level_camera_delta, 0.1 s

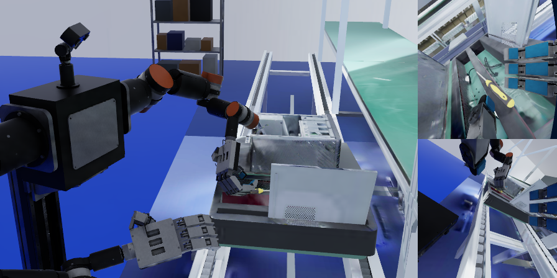R -107 712 1172, 2 62 78, -96 -20 19, 123, tips -101 -39 148, -152 -185 136, -123 -203 134, -94 -219 132. L 144 784 1663, 84 50 21, 6 30 -95, 37, tips -101 64 137, -99 115 135, -72 130 133, -42 139 125. Base. Head 26 43. Camera 935, 0 34 94, 100 0 0

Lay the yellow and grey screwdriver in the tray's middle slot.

R500500500500500500502t500499500i501501500m500500500r500501500 L500501500500500500502 B500500500 E499499
